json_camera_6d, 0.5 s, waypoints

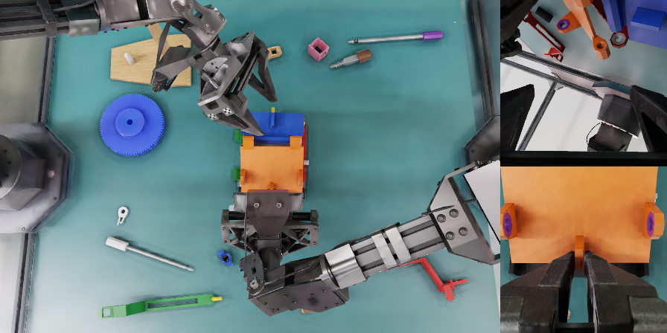R 37 49 750, 6 -59 80, 100 0 -7, 6. L 21 -84 673, 57 64 52, 31 -75 58, 70. Camera 792, -5 -22 -97
{"right": {"position": [0.037, 0.049, 0.750], "rotation": [-0.041, -0.804, -0.594, 0.997, 0.002, -0.071], "gripper": 0.006}, "left": {"position": [0.021, -0.084, 0.673], "rotation": [-0.765, 0.171, 0.620, 0.305, -0.752, 0.584], "gripper": 0.070}}

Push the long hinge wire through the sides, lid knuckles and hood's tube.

{"right": {"position": [0.036, 0.049, 0.746], "rotation": [-0.033, -0.805, -0.592, 0.998, 0.005, -0.061], "gripper": 0.000}, "left": {"position": [0.006, -0.086, 0.697], "rotation": [-0.759, 0.496, 0.422, -0.010, -0.656, 0.754], "gripper": 0.070}}
